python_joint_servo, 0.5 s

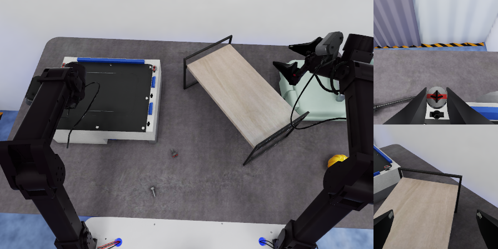R joints -15 109 107 -36 -57 -34, 507 -291 307, 62 70 -35, 74 -67 -3, 88. L joints 4 115 99 -72 -54 -85, 381 463 179, -3 82 -57, 100 2 -3, 20. Camera -6 6 861, 45 -1 -89, 0 -100 1
right.servo_j([-0.260, 1.900, 1.865, -0.634, -0.997, -0.591])
right.gripper.move(0.088)
left.servo_j([0.073, 2.001, 1.732, -1.253, -0.941, -1.488])
left.gripper.move(0.020)

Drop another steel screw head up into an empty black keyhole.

left.servo_j([0.056, 2.003, 1.704, -1.248, -0.943, -1.519])
left.gripper.move(0.000)
